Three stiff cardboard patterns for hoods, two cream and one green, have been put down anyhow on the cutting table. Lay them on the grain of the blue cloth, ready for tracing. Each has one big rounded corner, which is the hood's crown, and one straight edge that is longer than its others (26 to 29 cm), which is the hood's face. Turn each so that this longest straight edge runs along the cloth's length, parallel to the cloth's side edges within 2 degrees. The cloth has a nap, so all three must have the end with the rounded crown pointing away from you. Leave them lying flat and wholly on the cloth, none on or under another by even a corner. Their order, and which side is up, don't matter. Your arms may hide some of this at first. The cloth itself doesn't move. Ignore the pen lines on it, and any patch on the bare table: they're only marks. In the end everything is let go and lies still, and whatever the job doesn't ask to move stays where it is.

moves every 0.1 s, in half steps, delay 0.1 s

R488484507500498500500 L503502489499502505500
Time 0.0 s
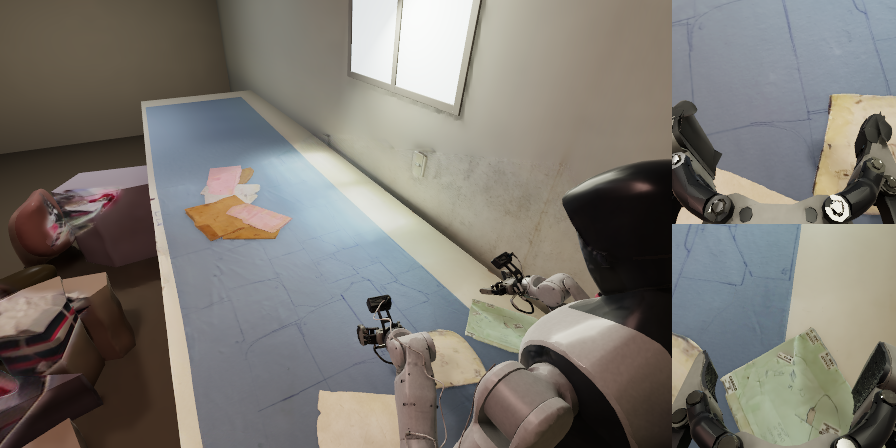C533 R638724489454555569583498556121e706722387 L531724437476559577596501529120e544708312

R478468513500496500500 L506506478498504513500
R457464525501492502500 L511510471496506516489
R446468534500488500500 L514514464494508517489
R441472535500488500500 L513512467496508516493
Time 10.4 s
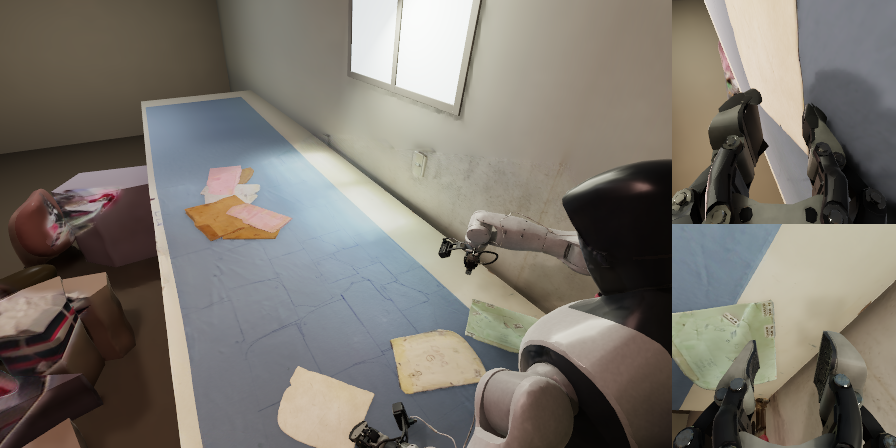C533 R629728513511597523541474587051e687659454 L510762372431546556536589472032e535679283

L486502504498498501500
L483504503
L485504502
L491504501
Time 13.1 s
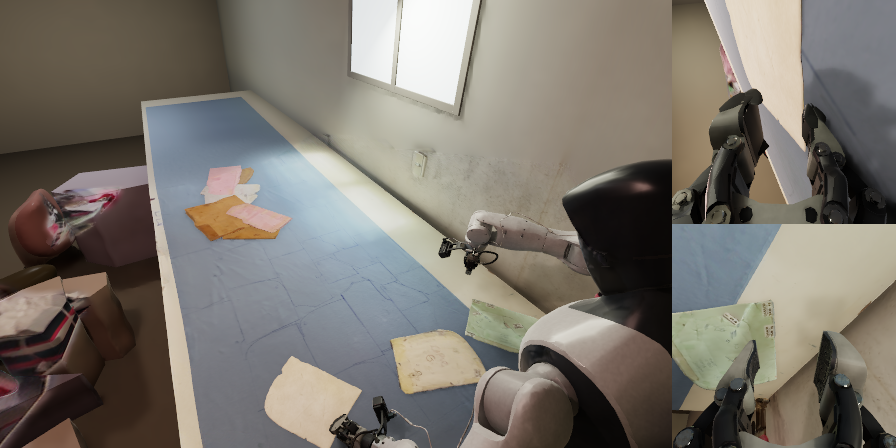C533 R629728513511597523541474587051e687659454 L496762377432546558535589471032e530677287

L475500508
L476500510499502503500
L474500511
L474500511500502500500
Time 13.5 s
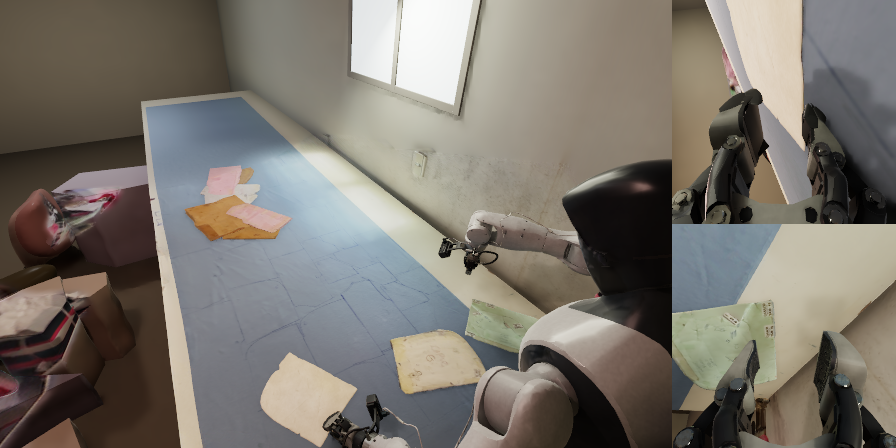C533 R629728513511597523541474587051e687659454 L491762379433545559534589471032e529676288

L477500511
L477500511498502501500
L478500513
L477500511500504500500
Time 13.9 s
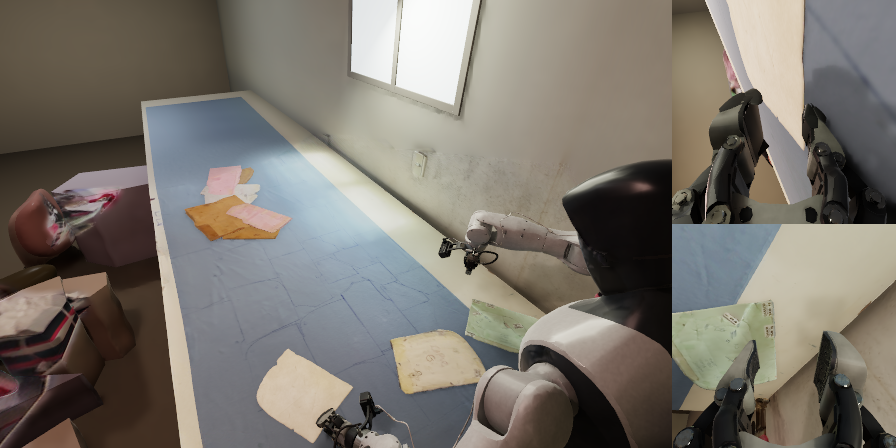C533 R629728513511597523541474587051e687659454 L486762382434545560534589470032e528676290

L477498511
L475500513
L476500514500502500500
L479500515
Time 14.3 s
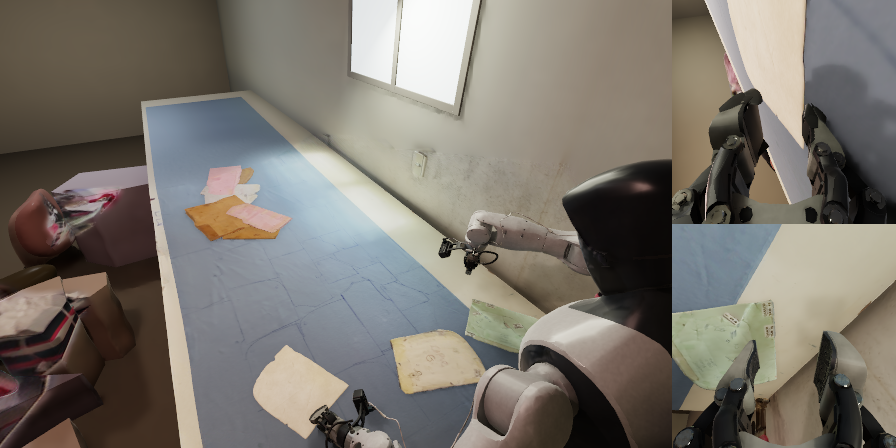C533 R629728513511597523541474587051e687659454 L482762384435545561533589469032e527677291

L479500515498502501500
L479500515500504500500
L481500516
L479500515
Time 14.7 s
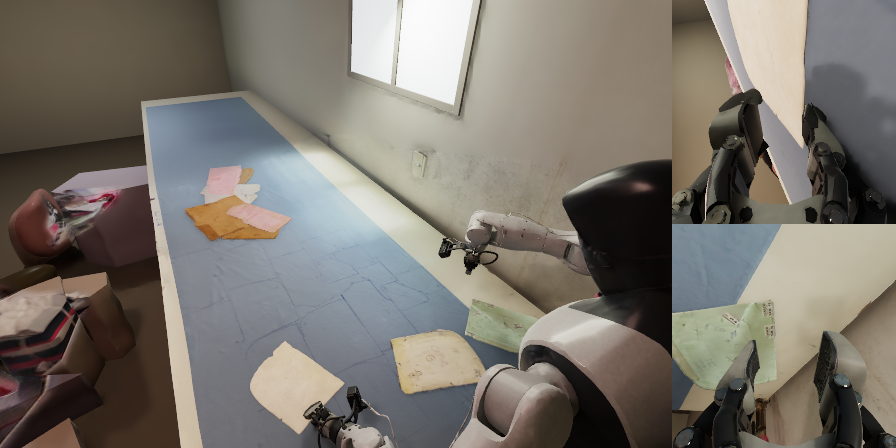C533 R629728513511597523541474587051e687659454 L477762388436545562533589469032e526678293

L480500517500502500500
L481500516
L481500516500502500500
L482500517500504500500
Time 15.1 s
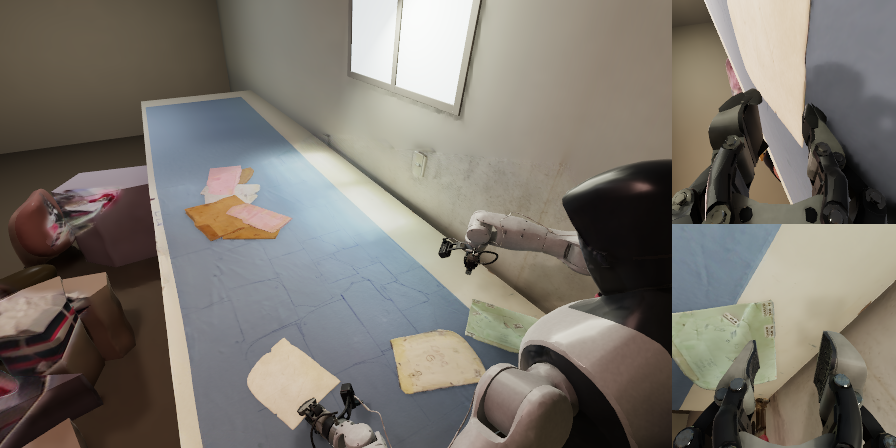C533 R629728513511597523541474587051e687659454 L473762390437546563532589468032e526679294

L481500518
L481500518
L483500519500502500500
L483500519
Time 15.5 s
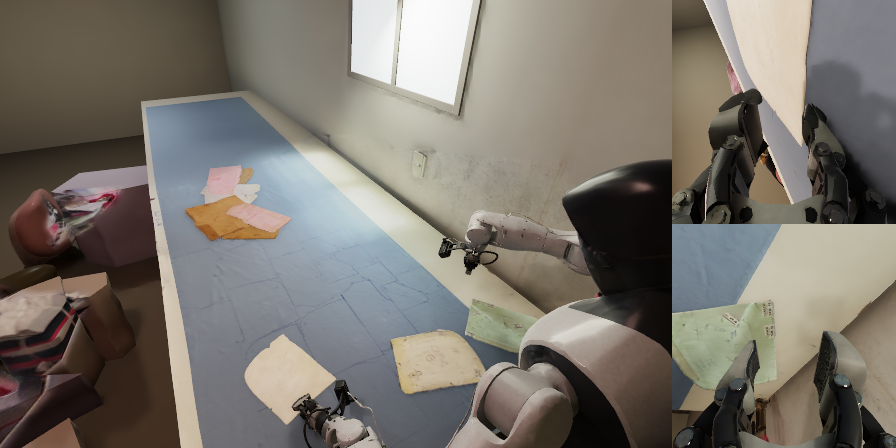C533 R629728513511597523541474587051e687659454 L469762393438546564532589467032e525681296

L483500519501504502500
L483500519
L483500519
L484500521500504500500
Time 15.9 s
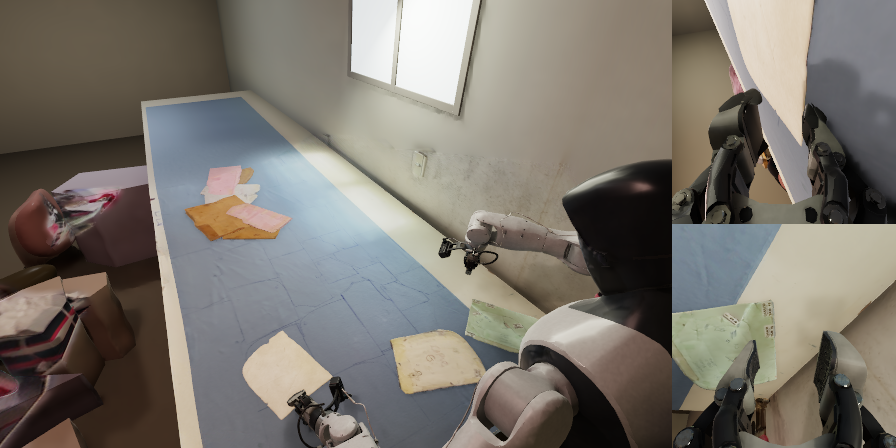C533 R629728513511597523541474587051e687659454 L464762397439545565531589467032e525683299

L484500521
L483500519
L484500521500504500500
L485500523
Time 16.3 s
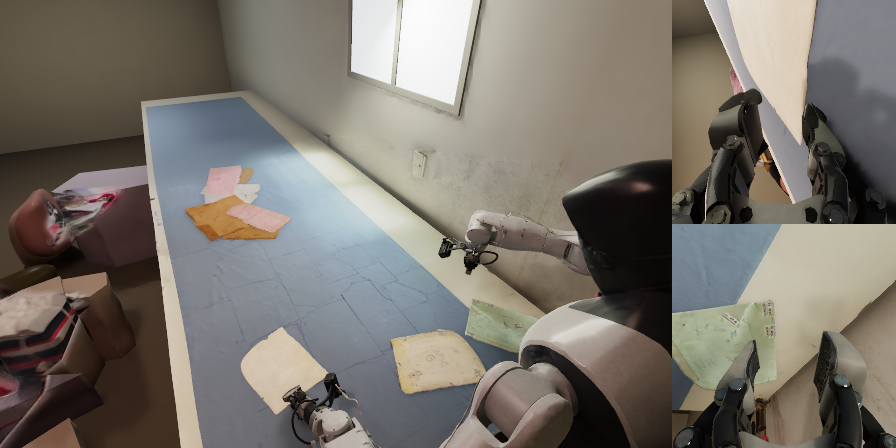C533 R629728513511597523541474587051e687659454 L461762400440545566530589466032e525685302

L484498521
L485498523500502500500
L485500523500504500500
L484500524
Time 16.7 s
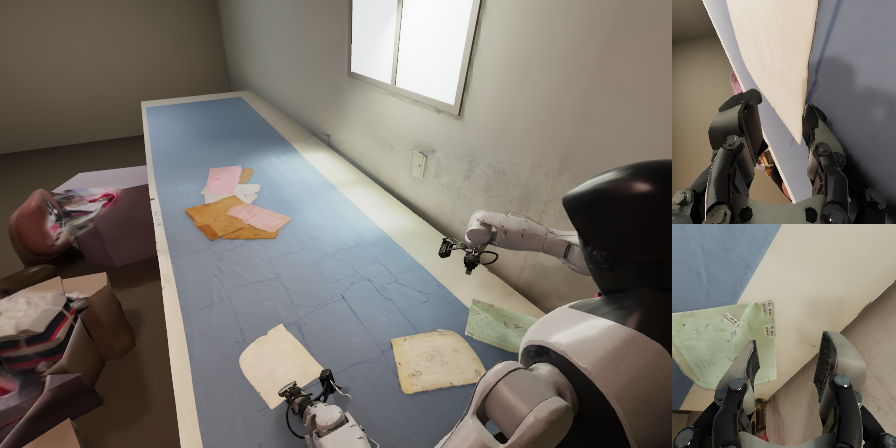C533 R629728513511597523541474587051e687659454 L457762404441546567530589465032e524687305

L485500523501504502500
L486498524
L486500524
L493500516
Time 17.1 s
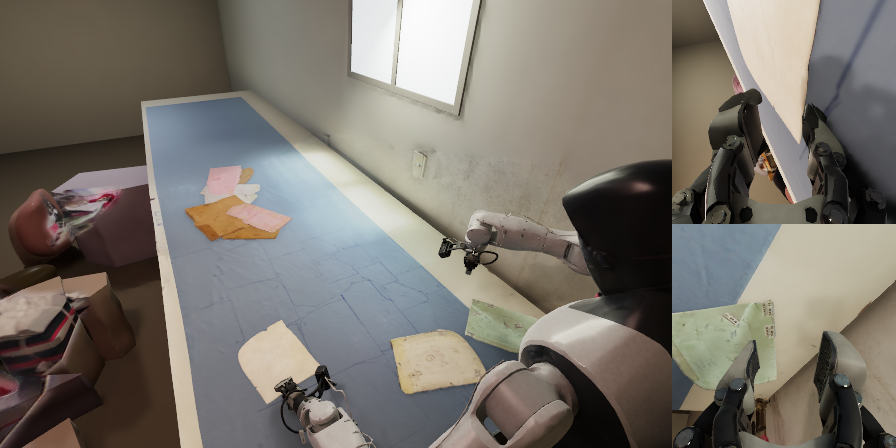C533 R629728513511597523541474587051e687659454 L453762408442545568529589465032e524688309

L495500515502504499500
L493500516
L493500516
L499500510
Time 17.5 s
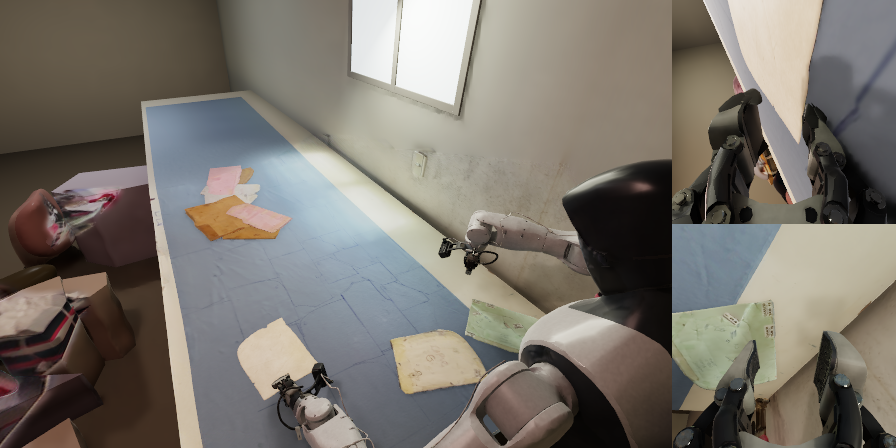C533 R629728513511597523541474587051e687659454 L451762411443545569529589465032e524690312

L499500510
L496500514
L496500516
L497500515500504500500
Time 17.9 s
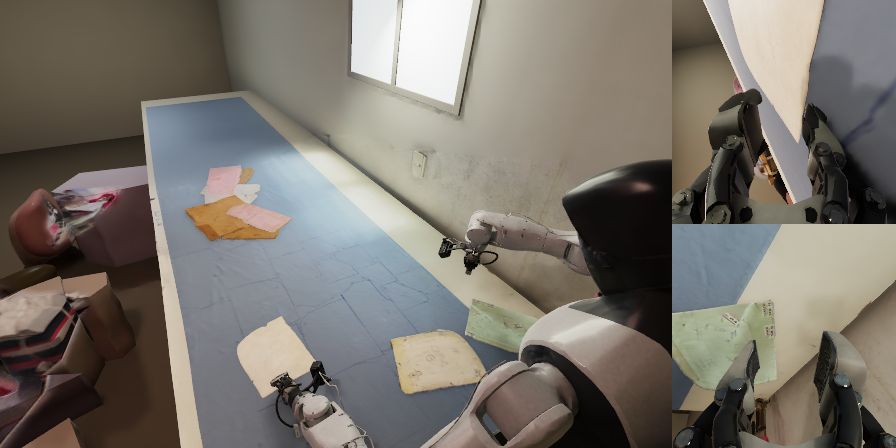C533 R629728513511597523541474587051e687659454 L450762412443545569529589465033e524690313

L501500509
L502500503
L502500503
L502500503
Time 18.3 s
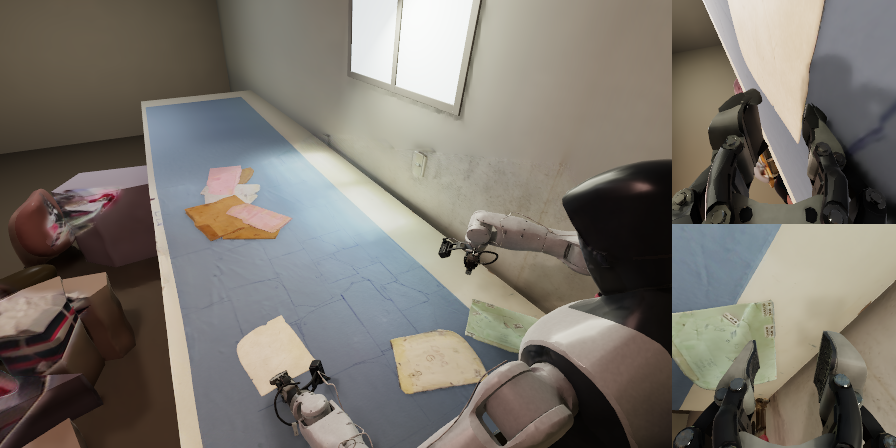C533 R629728513511597523541474587051e687659454 L449762414444545570529589465033e524691315

L504500502
L504500502
L504500502
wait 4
L493498509500498500500
L487498517500496500500
L482498520500494500500
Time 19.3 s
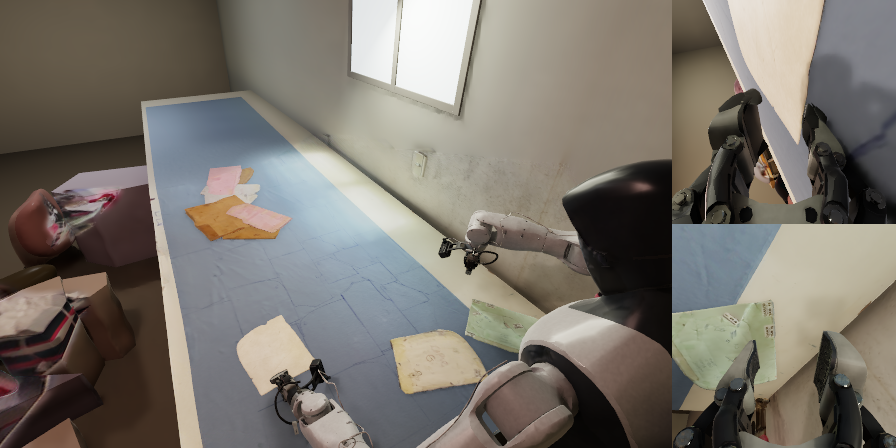C533 R629728513511597523541474587051e687659454 L449762415444545569529589465033e524691316

L480498521500494500500
L482498520500494500500
L482498520500494500500
L482498520500494500500
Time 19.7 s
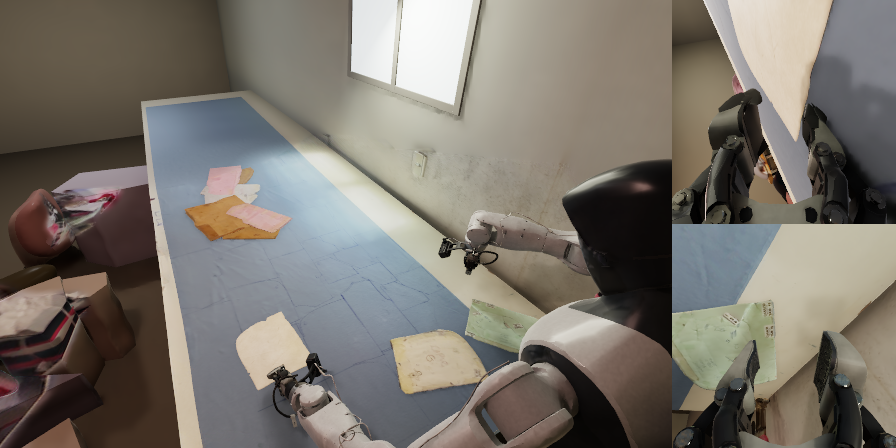C533 R629728513511597523541474587051e687659454 L446762419441545567530589466033e524693321

L481498523
L483498522500494500500
L482498520500494500500
L483498522500494500500
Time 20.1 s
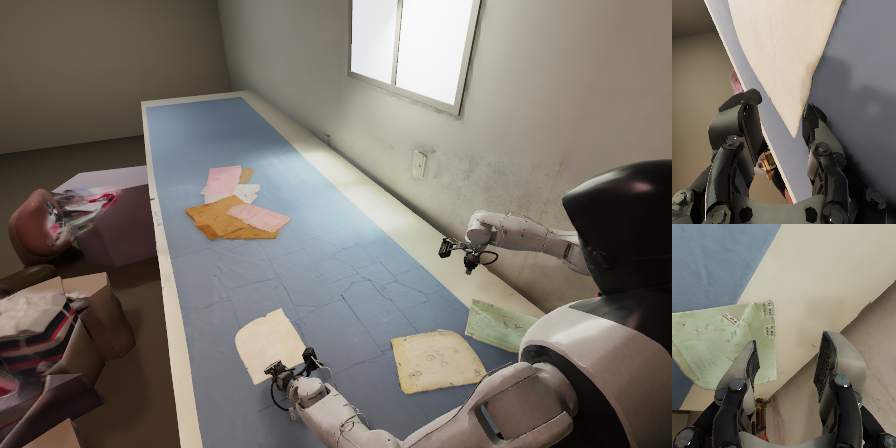C533 R629728513511597523541474587051e687659454 L443762423439546565531589467033e524695328

L483498522
L484498524500494500500
L483498522500494500500
L489498513
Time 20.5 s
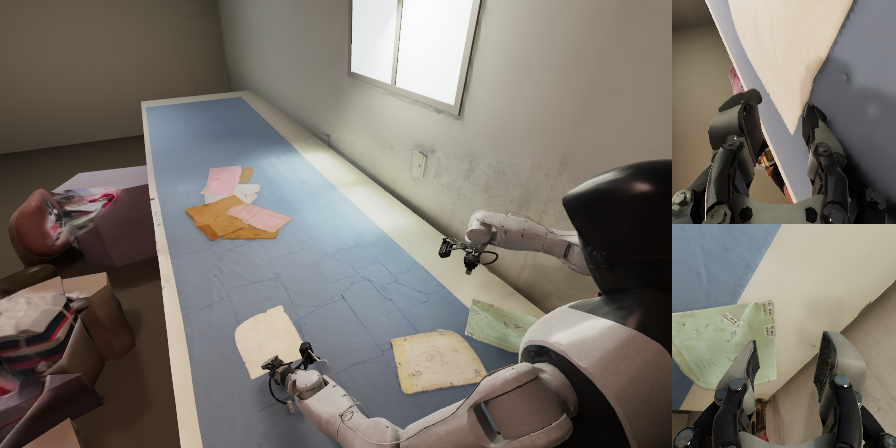C533 R629728513511597523541474587051e687659454 L439762428436546562533589468033e525695335

L490498511500496500500
L488498512
L490498515
L492498507500498500500
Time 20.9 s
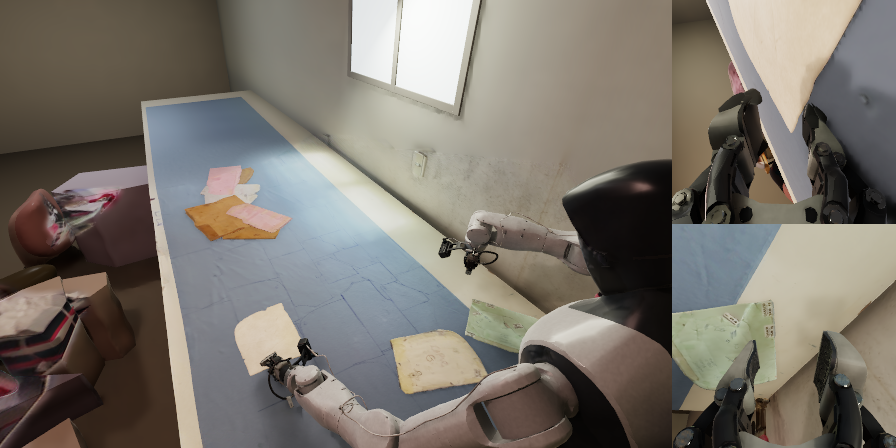C533 R629728513511597523541474587051e687659454 L438762430435546561533589468033e525695339

L492498507
L492498510501496502500
L491498512
L493498511500496500500
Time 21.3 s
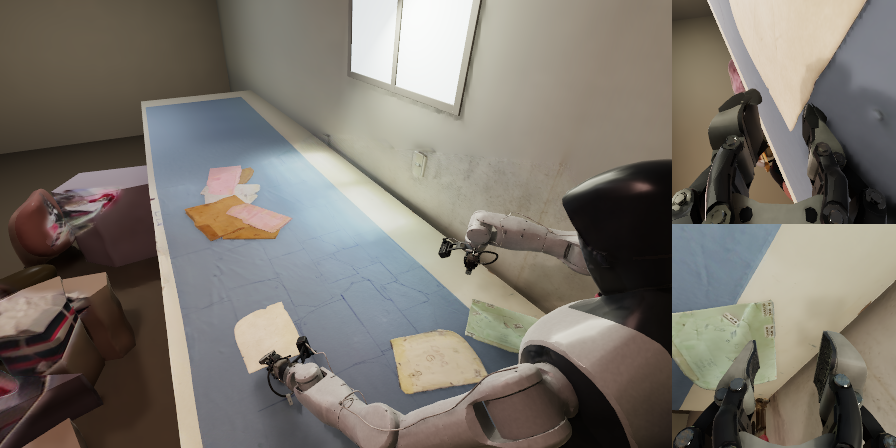C533 R629728513511597523541474587051e687659454 L437762432434545560533589469033e526695343

L494498506
L497498502
L497498499
L497498499
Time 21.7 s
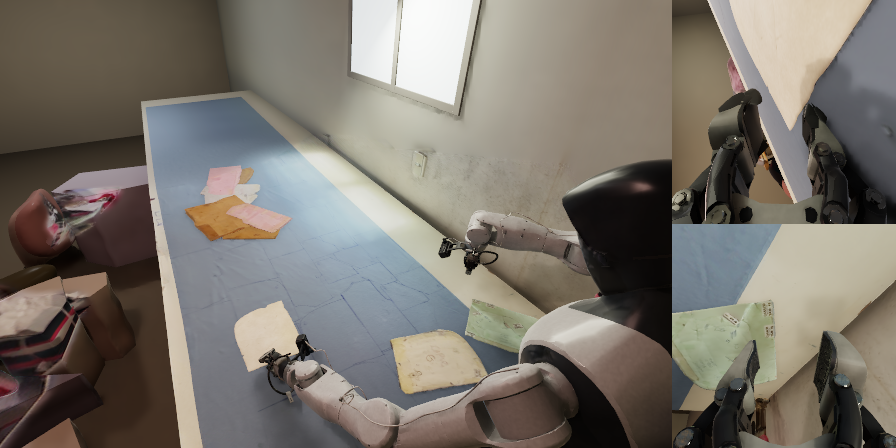C533 R629728513511597523541474587051e687659454 L436762433433545559534589469033e526695344

L497498499
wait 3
L506480499502502499500
L515464498502504499500
L539466495501510502500
L564476495500514500500
L572486492500514500500
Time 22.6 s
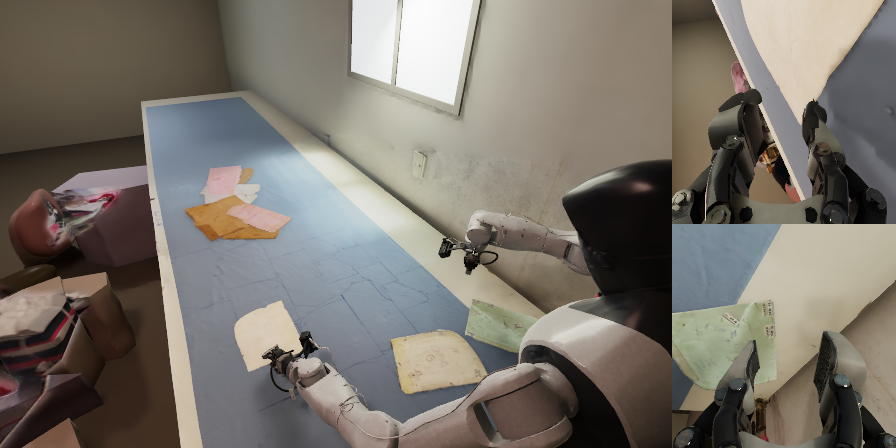C533 R629728513511597523541474587051e687659454 L442756433436545562532589468033e524694335

L569488492500514500500
L574492491500516500500
L574492491500516500500
L545498494500510500500
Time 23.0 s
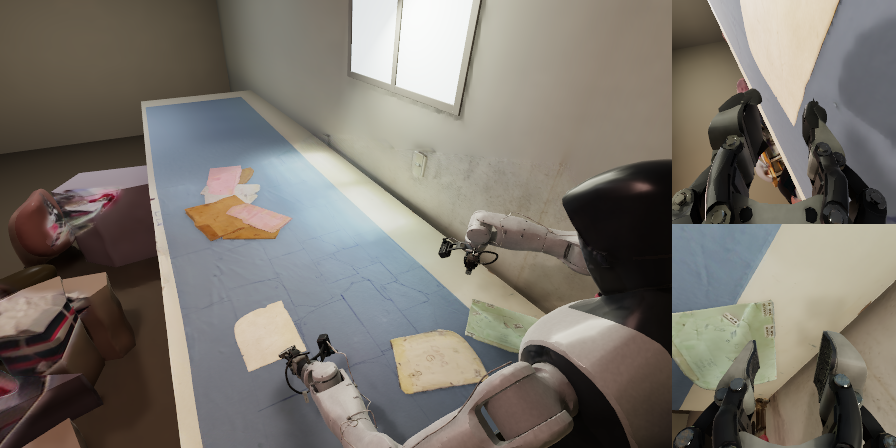C533 R629728513511597523541474587051e687659454 L456754431443545569529589465033e524693323

L545498494500510500500
L560496492500512500500
L574496491500514500500
L547498493500510500500
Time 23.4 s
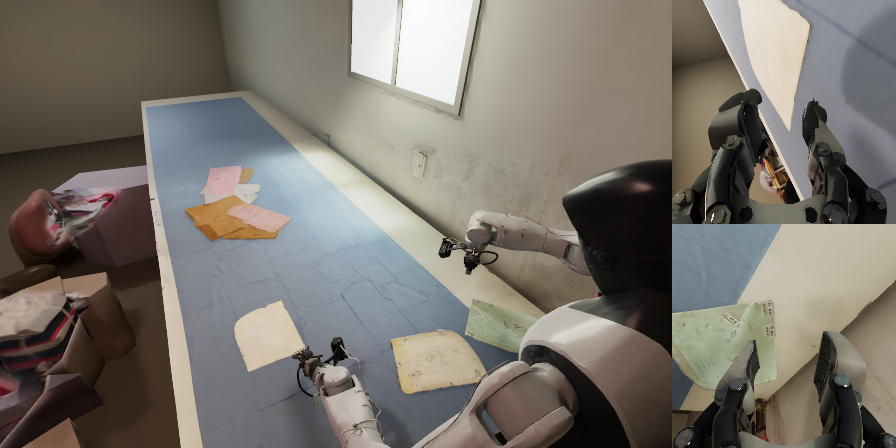C533 R629728513511597523541474587051e687659454 L468753430449545573526589463033e523691317

L547500493500510500500
L561500494500512500500
L577502492500516500500
L550502494500510500500
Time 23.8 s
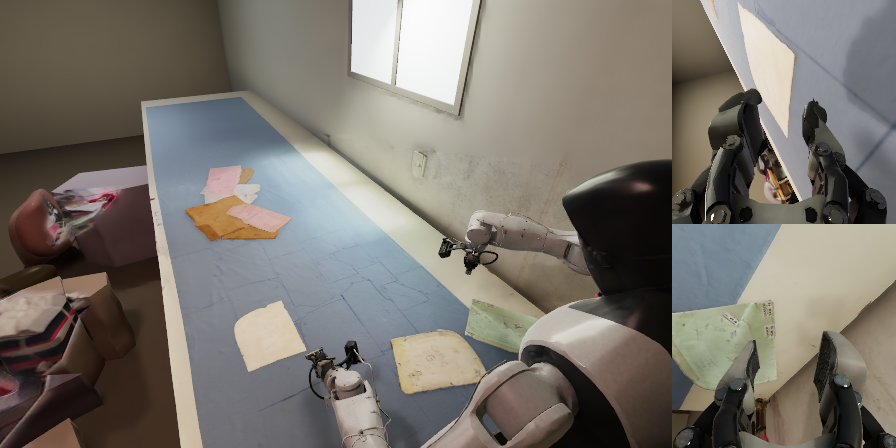C533 R629728513511597523541474587051e687659454 L479753429455545577523589461033e523689312

L547502493500510500500
L561498494500514500500
L576502490499516498500
L549502492500510500500
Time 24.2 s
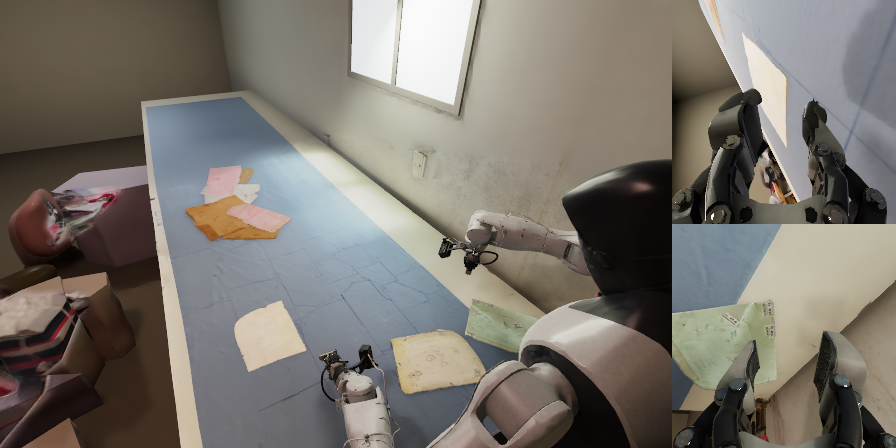C533 R629728513511597523541474587051e687659454 L491753428462545581519589459033e523687308

L547502493498510501500
L563500493498512501500
L577502492499514498500
L550502494501510497500
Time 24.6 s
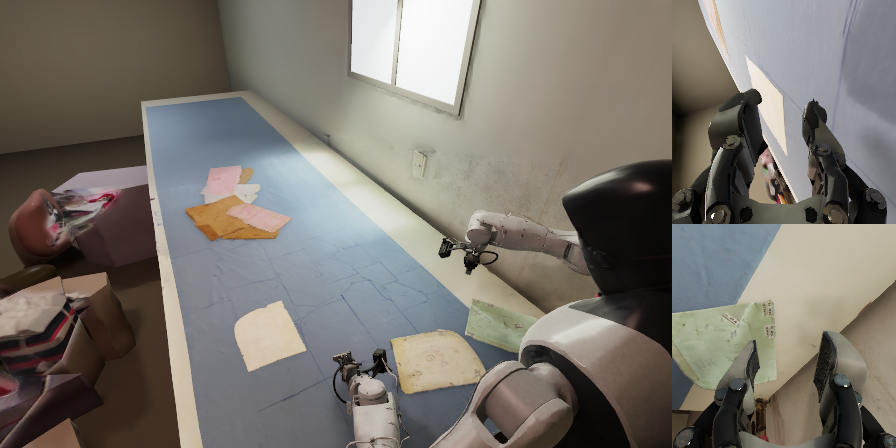C533 R629728513511597523541474587051e687659454 L502753427468545583516589457033e523686306

L547500493500510500500
L562500491501514502500
L577502492500516500500
L547502493499508498500
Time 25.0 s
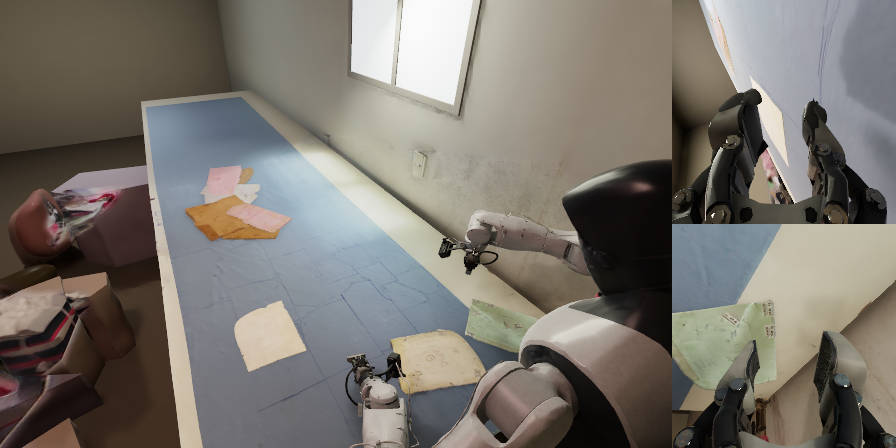C533 R629728513511597523541474587051e687659454 L514753426476545586512589457033e523685304

L547500493499508498500
L563500493500514500500
L578502491500516500500
L549502492499510498500
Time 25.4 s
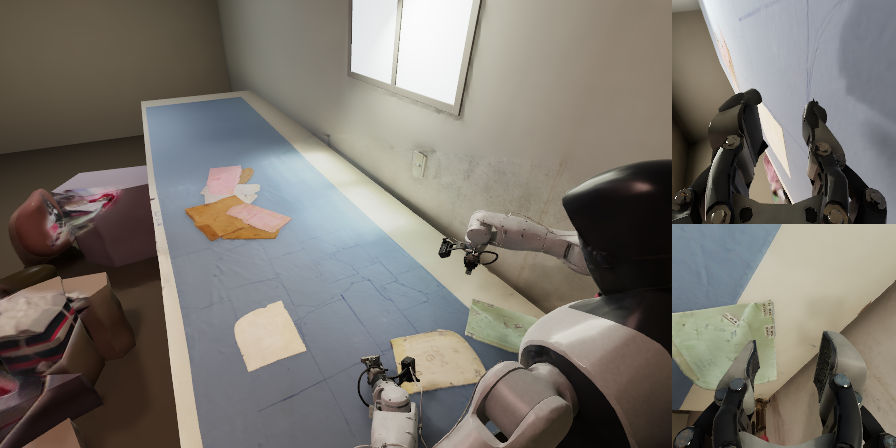C533 R629728513511597523541474587051e687659454 L527753425484545588507589455033e524684303

L549502492499510498500
L563500493500512500500
L577502492499514498500
L550500494501510497500
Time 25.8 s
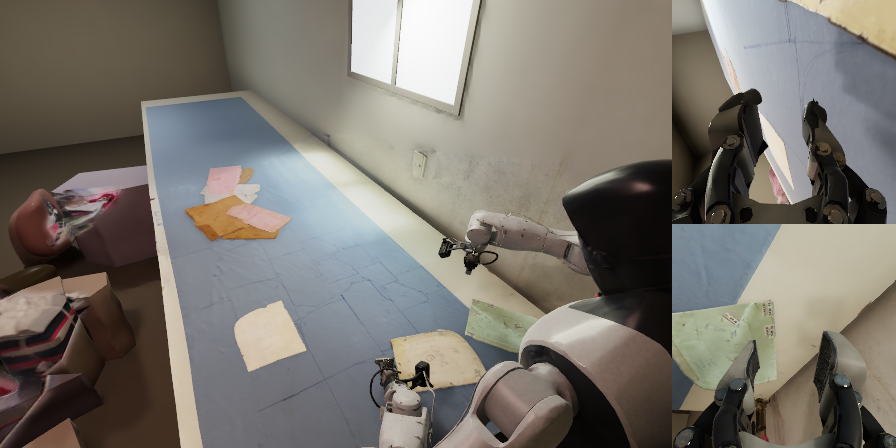C533 R629728513511597523541474587051e687659454 L537753424490546588504589455033e524685302

L548500495501510497500
L563500493500512500500
L578500491499514498500
L552500493499510498500
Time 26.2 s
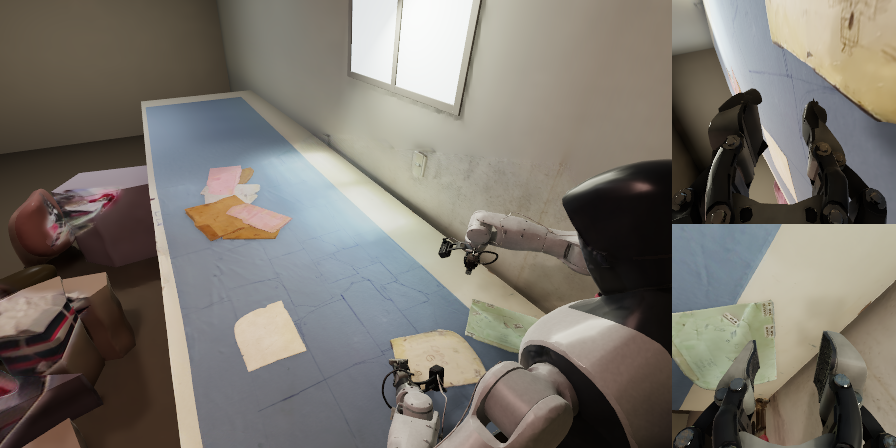C533 R629728513511597523541474587051e687659454 L548753423497546589501589454033e525686302

L550500494500510500500
L563500493500512500500
L578498494501514497500
L549498497501510497500
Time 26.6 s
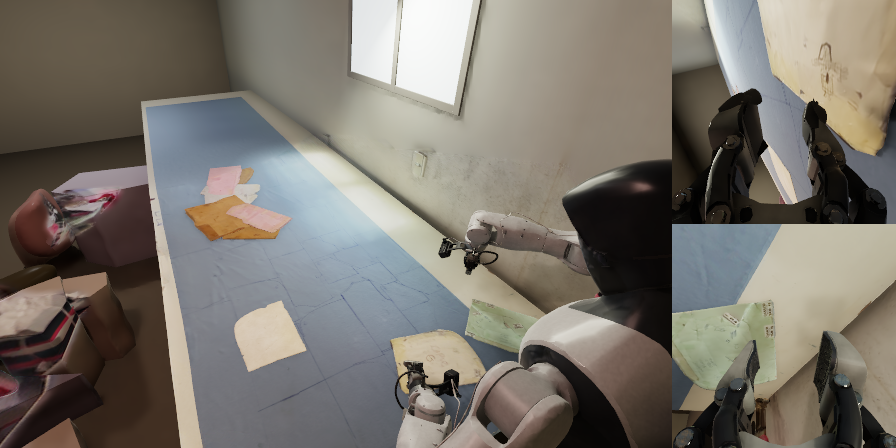C533 R629728513511597523541474587051e687659454 L560754422505546589497589454033e527688302

L549498497501510497500
L561498494500512500500
L579498493501514497500
L549496497502510499500
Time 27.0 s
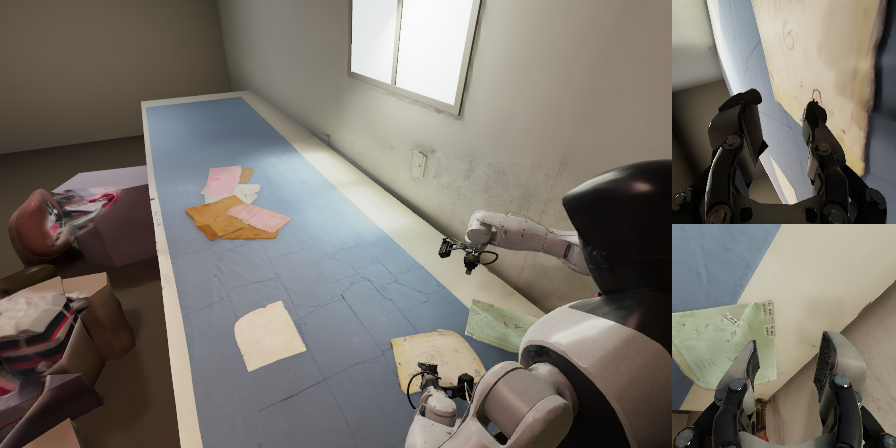C533 R629728513511597523541474587051e687659454 L572754420512546588493589455033e529691303

L548498495500510500500
L561500494500512500500
L579500493501514497500
L549500497501510497500
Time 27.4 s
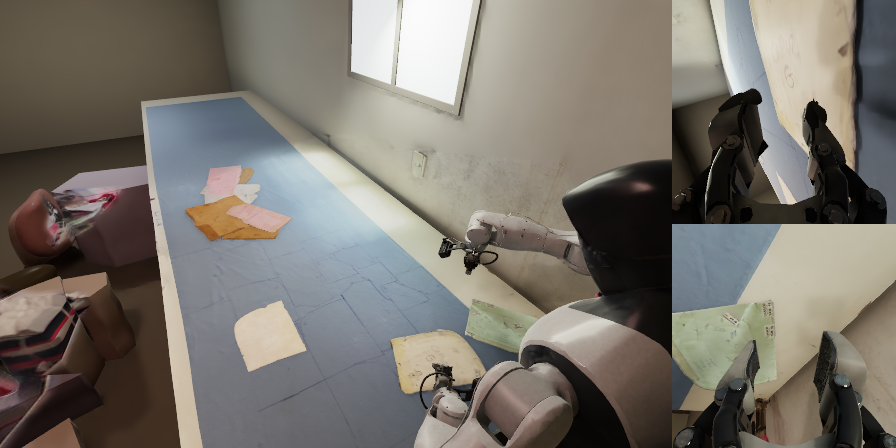C533 R629728513511597523541474587051e687659454 L583754419519546587489589455033e531694304

L549502497501510497500
L560506495500512500500
L577510492499514498500
L546504496500510500500
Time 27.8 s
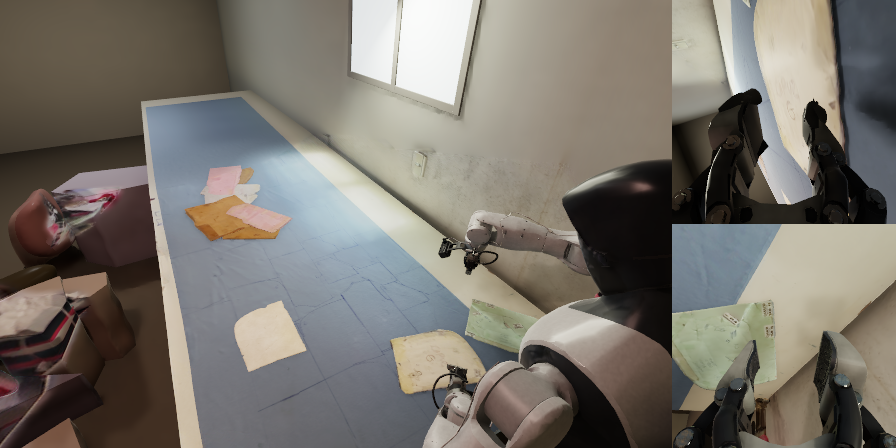C533 R629728513511597523541474587051e687659454 L595755418527546585486589456033e534698305

L542506496500508500500
L546508496500510500500
L550510494501510497500
L537508497502508499500
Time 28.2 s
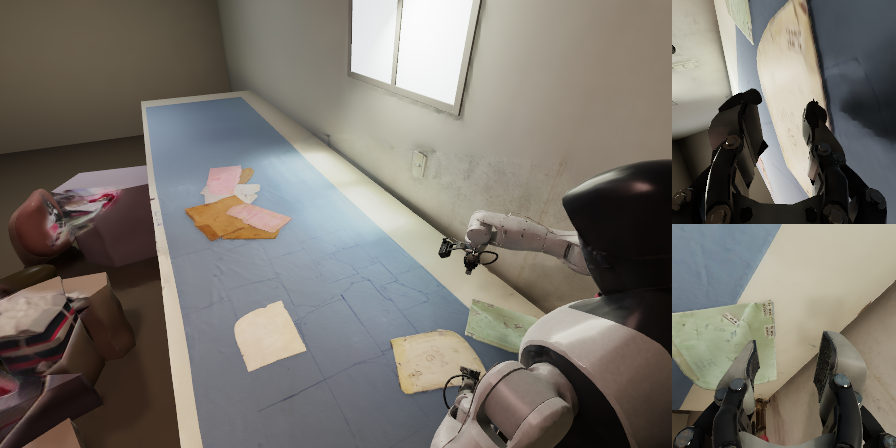C533 R629728513511597523541474587051e687659454 L605757417533546583483589457033e536701308

L530506496e497506523
L518502499e490500522
L516502500500504500500
L513504499
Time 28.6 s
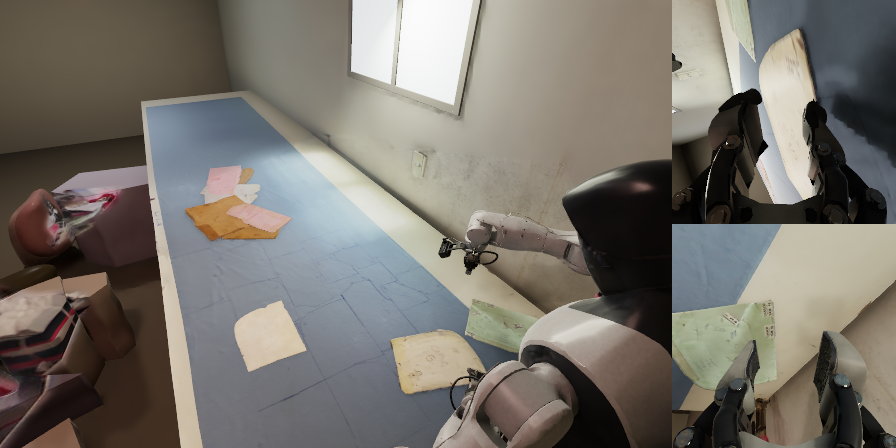C533 R629728513511597523541474587051e687659454 L610758417535545582482589458033e537702311

L515504498500504500500
L515502498
L513502499500504500500
L513502499e494500517
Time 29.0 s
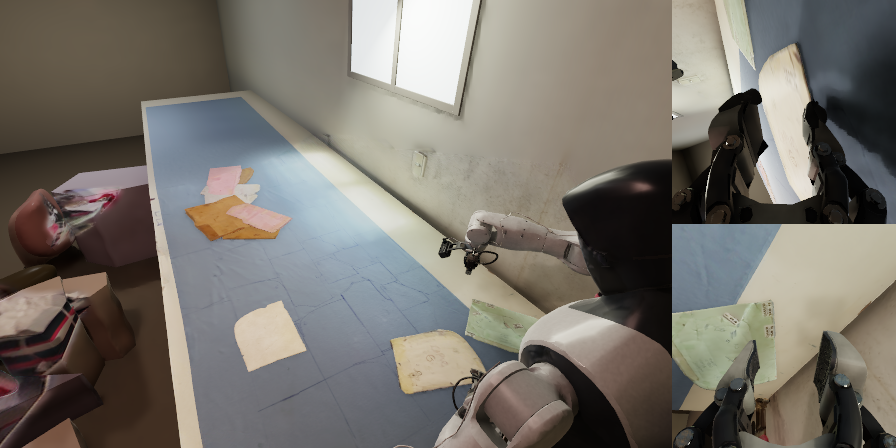C533 R629728513511597523541474587051e687659454 L613759416537546581481589459033e537703312

L512504500e491500519
L507502500
hold
hold
